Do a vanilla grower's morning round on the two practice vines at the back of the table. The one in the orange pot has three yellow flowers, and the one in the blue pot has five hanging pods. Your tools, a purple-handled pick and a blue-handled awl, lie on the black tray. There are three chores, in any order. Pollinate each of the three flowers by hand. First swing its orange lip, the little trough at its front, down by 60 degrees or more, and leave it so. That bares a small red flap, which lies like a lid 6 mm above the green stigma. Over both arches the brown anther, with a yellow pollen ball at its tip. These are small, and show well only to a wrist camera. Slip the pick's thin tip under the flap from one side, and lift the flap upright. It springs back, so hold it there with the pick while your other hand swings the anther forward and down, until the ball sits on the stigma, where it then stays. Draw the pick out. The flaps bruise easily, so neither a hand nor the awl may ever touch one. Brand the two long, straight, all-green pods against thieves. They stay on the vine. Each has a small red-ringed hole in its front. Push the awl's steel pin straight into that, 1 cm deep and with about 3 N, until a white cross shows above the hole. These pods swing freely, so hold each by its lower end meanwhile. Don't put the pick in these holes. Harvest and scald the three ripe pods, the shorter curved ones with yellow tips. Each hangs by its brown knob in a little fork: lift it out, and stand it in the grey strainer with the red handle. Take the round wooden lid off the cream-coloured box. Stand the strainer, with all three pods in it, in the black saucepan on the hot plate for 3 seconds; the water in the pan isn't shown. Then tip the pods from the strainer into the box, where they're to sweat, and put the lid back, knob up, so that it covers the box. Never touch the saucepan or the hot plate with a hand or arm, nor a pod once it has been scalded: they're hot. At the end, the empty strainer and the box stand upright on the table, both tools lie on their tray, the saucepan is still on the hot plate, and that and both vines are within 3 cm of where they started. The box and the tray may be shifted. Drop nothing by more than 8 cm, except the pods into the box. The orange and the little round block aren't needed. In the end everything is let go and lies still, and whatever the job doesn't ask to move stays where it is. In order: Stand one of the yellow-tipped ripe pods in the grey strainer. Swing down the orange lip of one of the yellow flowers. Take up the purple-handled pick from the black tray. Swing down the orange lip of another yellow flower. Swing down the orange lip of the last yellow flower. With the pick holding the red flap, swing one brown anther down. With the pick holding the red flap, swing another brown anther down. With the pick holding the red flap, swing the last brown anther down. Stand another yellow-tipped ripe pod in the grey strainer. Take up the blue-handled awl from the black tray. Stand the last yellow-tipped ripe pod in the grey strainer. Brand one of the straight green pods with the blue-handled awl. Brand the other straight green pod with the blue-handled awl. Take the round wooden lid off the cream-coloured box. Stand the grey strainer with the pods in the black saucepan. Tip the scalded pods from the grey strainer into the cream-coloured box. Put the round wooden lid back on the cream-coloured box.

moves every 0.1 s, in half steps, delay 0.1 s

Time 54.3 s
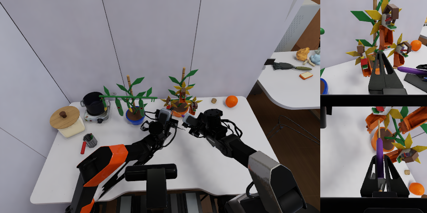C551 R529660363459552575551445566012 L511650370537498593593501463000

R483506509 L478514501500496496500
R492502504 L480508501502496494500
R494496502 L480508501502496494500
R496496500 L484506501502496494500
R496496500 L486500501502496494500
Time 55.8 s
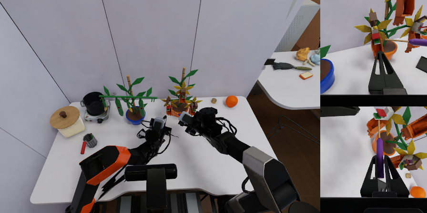C551 R527661364458552575550445567012 L505663369533503595595502467000

L498476502504500492500
L498480502504500494500
L498486502
L500490500
L500494500
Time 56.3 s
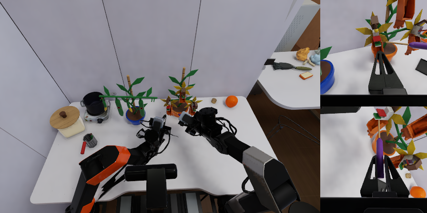C551 R527661364458552575550445567012 L504662370532501595595500468000

L502496500
hold
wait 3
R494502504
R489502509
R485504513500502498490
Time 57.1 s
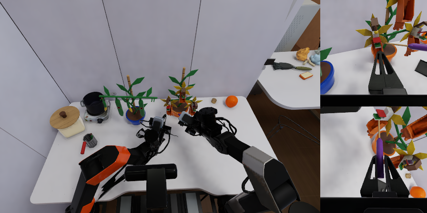C551 R526661364458552575550445566012 L504661370532500595595500468000

R485506515
R483506513 L495482514
R483506513 L491462528
R485500511 L484448537
R491494510 L484444537
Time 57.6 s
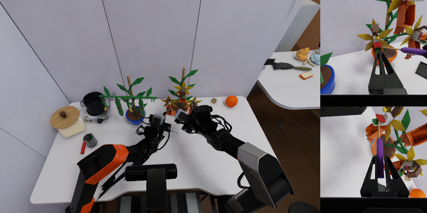C551 R523661368459552575550444566012 L503656374533500594594500467000

R496488508 L492456538
R498486508 L498468538
R498492506 L501484524
R500494508 L507498522
R500496508 L513506523
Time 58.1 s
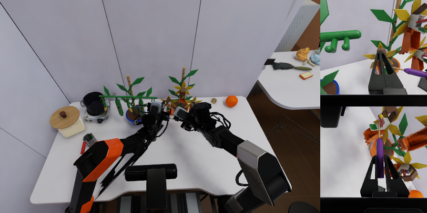C551 R522658369460552575550444566012 L503647380533499595594499467000

R502494508 L513504525
R502496506 L507504516
R502498506 L505502514
R502498506 L505502514
R504500506 L505504516
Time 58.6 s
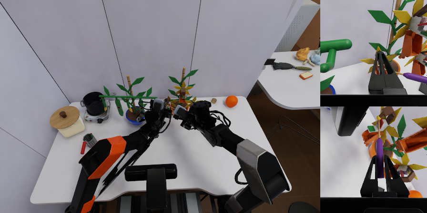C551 R522657370460552575551444566012 L506647384533499595595499467000

R504500506 L505504514
R504498508 L505504516
R504498508 L505504512
R502500506 L504504508
L500506504
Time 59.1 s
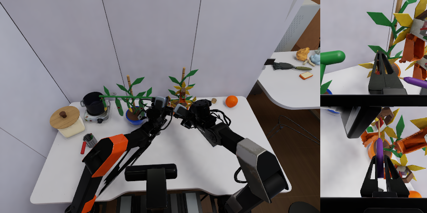C551 R522657371459552575551444566012 L507647387533499595595499467000

L500506502
L498506502
L498506502
L498506502
L500504502
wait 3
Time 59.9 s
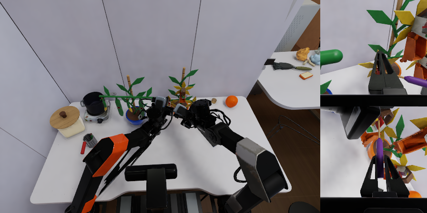C551 R522657371460552575550444566012 L507648387532500595595499468000

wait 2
L500508496
L500516494
L501522488
L501524484
L501524484
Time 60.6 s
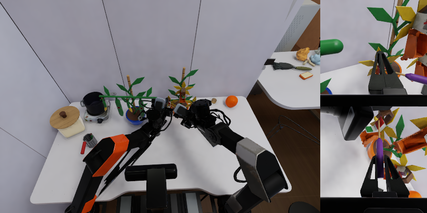C551 R522657371460552575550444566012 L506650387532499595595499468000

L501524486
L503522488
L505524490
L505528490
L504530492
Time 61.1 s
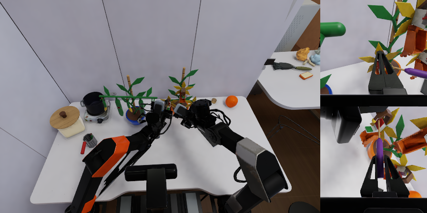C551 R522657371460552575550444566012 L506651385532497595595498468000

L506534492496500506500
L506532494496500506500
L506530496496500506500
L504526498496500506500
L504524498496500504500
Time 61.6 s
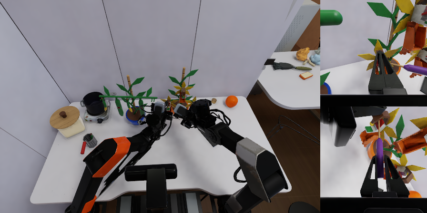C551 R522657371460552575550444566012 L506652384532497595595498468000

L504522496
L504522496
L502516498
L500506500
L500504500
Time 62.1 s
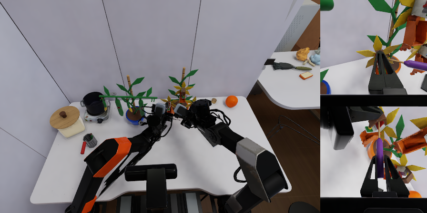C551 R522657371460552575550444566012 L507654384532499595595499468000

L500504500
L500504500
L500504500
L500504500
L500504500
L500504500
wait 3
R515498487
R527496473
R548494459500502502490
R559488449500502506490
R544488460
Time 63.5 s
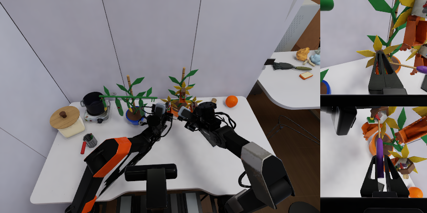C551 R529658366459554574551446567012 L507654384532499595595499468000

R546500466499506510490 L494494492
R552518463493510516490 L487484483
R562530461491514518490 L483476481
R560526465493514520490 L470472466500500498514
R562530467491514522490 L454468453500498496506
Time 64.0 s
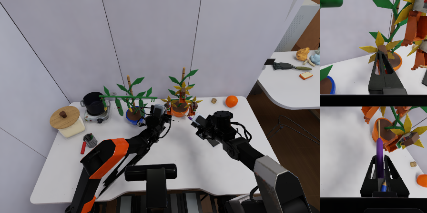C551 R541663358458553574562457566012 L503656380531504595595502468003

R560532471491514520490 L451460449502498494500
R559538481491514520490 L442444461496496494500
R557544489491514522490 L433442472488494493506
R556548493491516520490 L431436480488492495506
R554554501489516517490 L429434486488490495511
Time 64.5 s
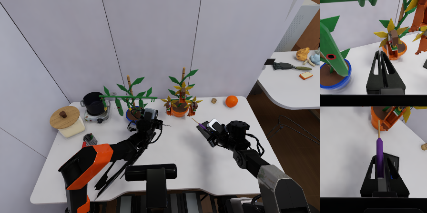C551 R554672354457551575575474561012 L490654371528517595596502472007

R550562507487514519490 L429436486486490495509
R550566511485514519490 L431434488488490495505
R549572513485514521490 L433428488490490495508
R547570515485514521490 L435432488488492495508
R543568512485514519490 L440436491490492493505
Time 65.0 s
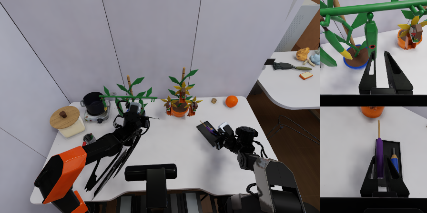C551 R564683356456549575583490555012 L475650367518535592598503480019

R530552508487510511490 L460440496498494492500
R514530501492504506490 L470446496500496492508
R502512498 L470450496498496492508
L470452498498496492505
L476448499502496492500
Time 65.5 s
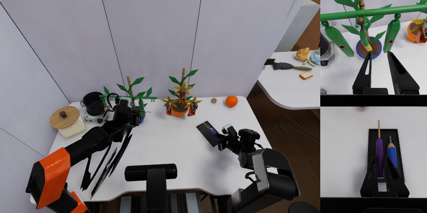C551 R569690357457550575586499550012 L464646365512547587599503485029

L480452501504498492500
L484456501504498492500
L486456501505498490500
L488456501507498490500
L488458501506498492500
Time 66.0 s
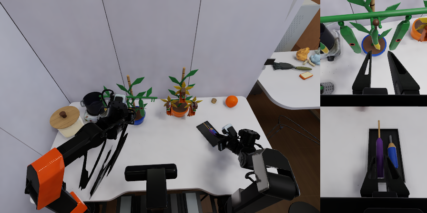C551 R569690357456550575586500551012 L460644364510551585599503486029

L490458501506498492500
L496460504509500490500
L500464504509500490500
L500466504509500490500
L502464504511500491500
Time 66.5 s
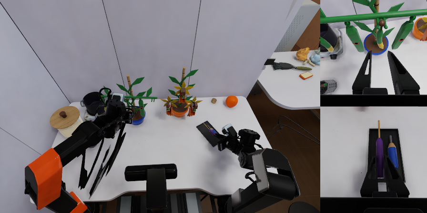C551 R569690357456550575586500551012 L458644364509553584599503487029

L502464504511500491500
L502466504511500491500
L502472504508500492500
L500484502
L500492502
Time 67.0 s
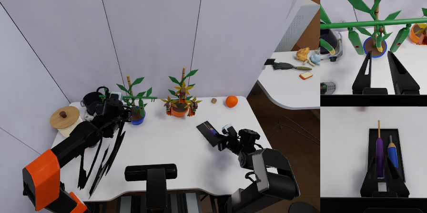C551 R569690357456550575586500551012 L458640364511549586599500488029

hold
hold
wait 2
R498522504 L503510518
R494544508 L506520534
R492556504 L508530544
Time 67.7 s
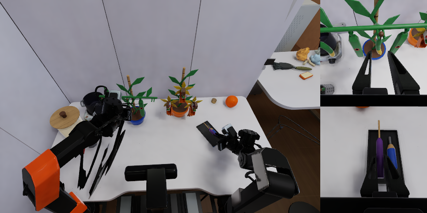C551 R568692358456548576586498551012 L458639367512547588599498488029

R494554502494502500490 L508536544
R496542500 L504530534
R498536498 L505522526
R498524498 L503514514
R500514498 L502510506
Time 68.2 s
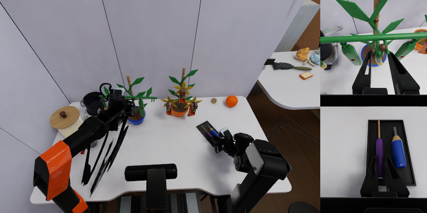C551 R568701358457550575587499550012 L460644374511548587599499488029

R500504500498500500514 L500506502498502502477
R500500500500500500511 L500504502498502502477
R500500502500500500508 L498504502500500502488
L500506500500500502495
L500504500498500502495
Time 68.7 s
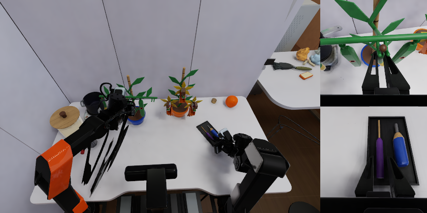C551 R568701358457550575587500550021 L460644375512548587599499487012

L500504500498500502495
hold
hold
L500496500
L500490500
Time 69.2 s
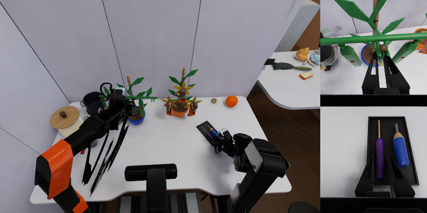C551 R568701358457550575587500550021 L460644375512548587599499487012

L500490494
L501486490
L499484488
L499482486
L499486488
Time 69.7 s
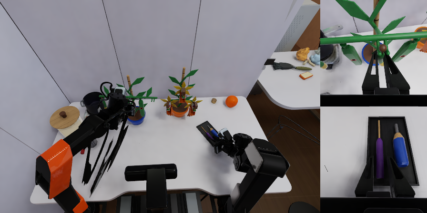C551 R567701358457550575587500550021 L459643374511550586599500487012

L499488488
L499488486
L499488482
L501488482
L501492488
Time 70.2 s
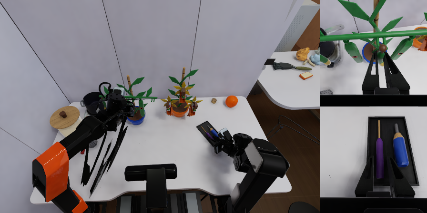C551 R567701358457550575587500550021 L459641371511549587599500487012

L500496494
hold
hold
hold
hold
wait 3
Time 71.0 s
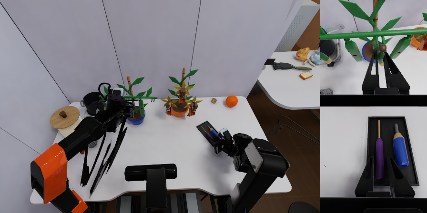C551 R567701358457550575587500550021 L459641370511549587599500487012

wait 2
R500476500 L494502470
R500452500 L485504441500498500490
R502438502 L485500439
R513444511502500494505 L466506458500494502490
R525460515492498492505 L443516471496488504490
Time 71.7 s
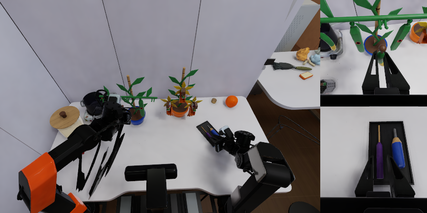C551 R568697358457553573587502550022 L456641361510549587599500489012

R529466520492500492500 L441522479496488504490
R531468520492500492505 L433520484496486504490
R531472516490500491505 L429520486496486504490
R533472518490502491500 L427518486496486504490
R521480513494502494500 L427520484496486504490
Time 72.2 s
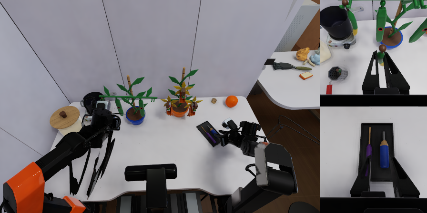C551 R574690362460564566586501551030 L440646355498552585600503501012

R510490507 L427520484496486504490
R504498502 L429520486496486504490
L429520488496486504490
L427522488496486504490
L431522486498486504490
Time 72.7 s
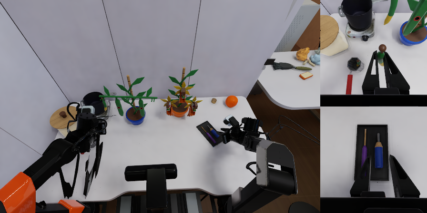C551 R575689363461565565586500551030 L424651352487555582599507511012

L430526490498486502490
L432530494496486502490
L436532497496486504490
L460520498498492502490
L470518500498494500490
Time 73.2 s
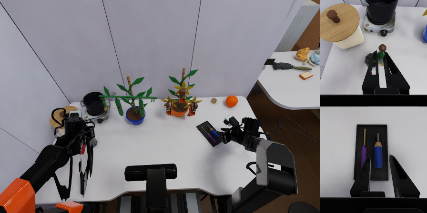C551 R575689363461565565586500551030 L409657350476557578597511522012

L472518504500494502490
L472520504498492502490
L478520505498494502490
L482514507
L484514505498496500490
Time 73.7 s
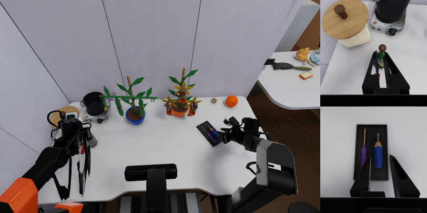C551 R575689363461565565586500551030 L403661350471557577596513527011

L484512503
L486510503
L486512503498498500490
L488510505498496502490
L494506506
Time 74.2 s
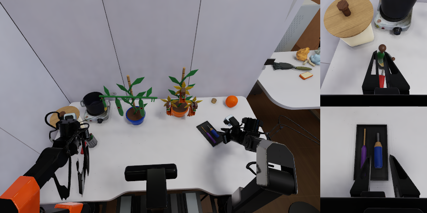C551 R575689363461565565586500551030 L400663351469558576595513528011

L496504504
hold
hold
hold
hold
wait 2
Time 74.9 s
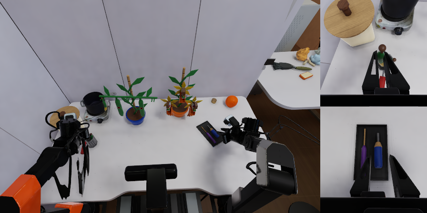C551 R575689363461565565586500551030 L399664351469558575595514529011

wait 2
R493524510 L500526500
R487546521 L500552500
R481560517 L500562496
R483560509 L500556496
R490548501 L500544498
R494542498 L500542498
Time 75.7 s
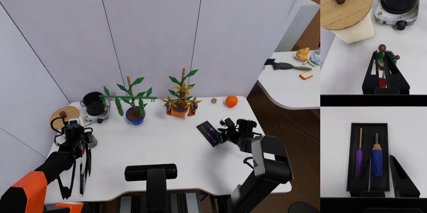C551 R574698367462564566586499551030 L399675351468558575595514529011

R494526498 L500526498
R496514496 L500512500
R496504498500498502470 L500500502502502498515
R496502498500498502470 L502500500502502498515
R496502498500500500482 L500500498500500500512
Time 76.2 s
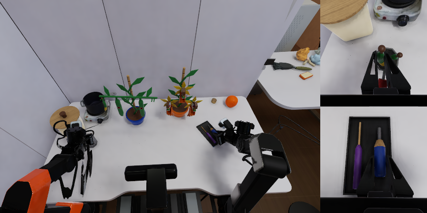C551 R574701367462565566586500551019 L399679351469558575595513529018

R496502498500500500483
R498502498500500500483
hold
hold
hold
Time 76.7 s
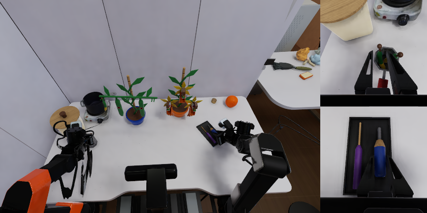C551 R574701367462564566586499551018 L399679351469558575595513529025

hold
R500482494
R502466492
R504454494
R506460504
R508462506506500498490
R506468502
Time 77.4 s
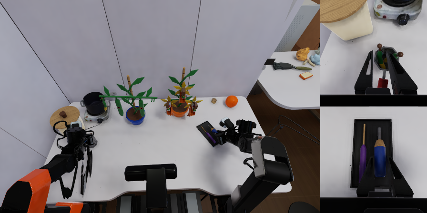C551 R573697364461567564586501551018 L399679351469558575595514529025

R508466504
R506468504506500500490
R506470504
R506472502
R508472502
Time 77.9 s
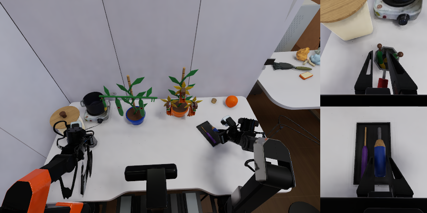C551 R574692364461566564586502551018 L399679351469558575595514529025

R506476504
R506480506
R504486506
R504488504
R504490504
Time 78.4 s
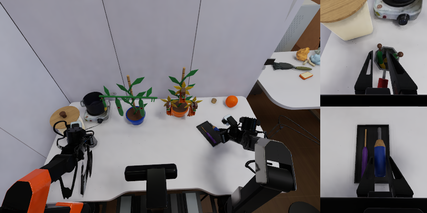C551 R574690364461566564586501551018 L399679351469558575595514529025

R504490504
R504490504
R504492504
R502494502
hold
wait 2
